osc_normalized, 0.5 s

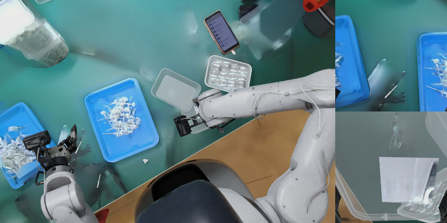R 296 -219 86, 2 0 -100, 99 -11 2, 112. L 462 252 263, 83 -10 -55, -13 -99 -1, 121. Camera 260 -40 1360, 8 -5 -100, -48 -88 0

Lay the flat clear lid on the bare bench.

[-0.176, -0.075, -0.317, -0.008, -0.006, 0.281, -0.49, 0.000, 0.000, 0.000, 0.000, 0.000, 0.000, -1.00]
